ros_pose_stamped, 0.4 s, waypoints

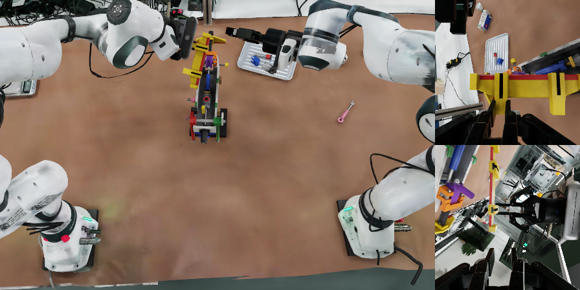R 510 -60 417, 39 92 -8, -54 29 79, 30. L 516 71 357, 40 -45 -80, -78 28 -56, 18. Camera -271 20 1221, 43 -2 -90, -4 -100 0
right_pose: {position: {x: 0.5100, y: -0.0595, z: 0.4172}, orientation: {x: -0.095, y: 0.728, z: 0.587, w: 0.342}}
right_gripper: {position: 0.0300}
left_pose: {position: {x: 0.5162, y: 0.0712, z: 0.3567}, orientation: {x: -0.508, y: 0.799, z: -0.316, w: 0.050}}
left_gripper: {position: 0.0179}

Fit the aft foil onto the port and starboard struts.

right_pose: {position: {x: 0.5100, y: -0.0597, z: 0.4176}, orientation: {x: -0.095, y: 0.728, z: 0.587, w: 0.342}}
right_gripper: {position: 0.0305}
left_pose: {position: {x: 0.5145, y: 0.0494, z: 0.3867}, orientation: {x: -0.500, y: 0.792, z: -0.347, w: 0.046}}
left_gripper: {position: 0.0001}
